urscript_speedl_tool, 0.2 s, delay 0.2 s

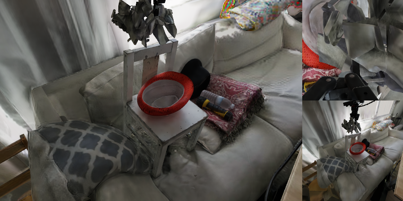R -11 218 720, -11 99 -9, -60 1 80, 45. Camera 828, -4 67 74, 100 6 0

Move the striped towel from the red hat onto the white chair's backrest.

speedl(in_tool([0.000, 0.003, 0.085, 0.00, 0.00, 0.00]), a=5)
rq_move(236)
